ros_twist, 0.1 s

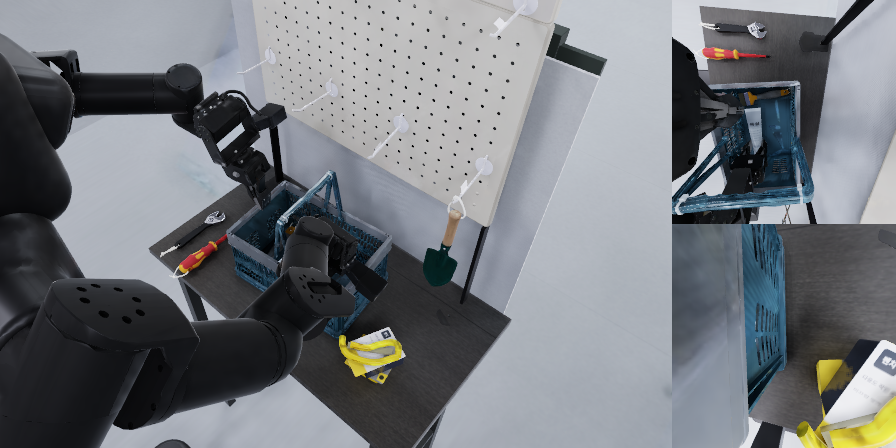R 472 -40 35, -4 11 -99, -100 -8 3, 37. L 475 131 204, 12 -23 -96, 7 -97 24, 0. Camera 3 -508 1013, 49 45 -75, 67 -74 0

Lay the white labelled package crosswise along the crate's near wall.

right_twist: {linear: {x: 0.003, y: -0.005, z: 0.003}, angular: {x: 0.00, y: 0.00, z: 0.00}}
right_gripper: {position: 0.000}
left_twist: {linear: {x: 0.000, y: 0.000, z: 0.000}, angular: {x: 0.00, y: 0.00, z: 0.00}}
left_gripper: {position: 0.000}
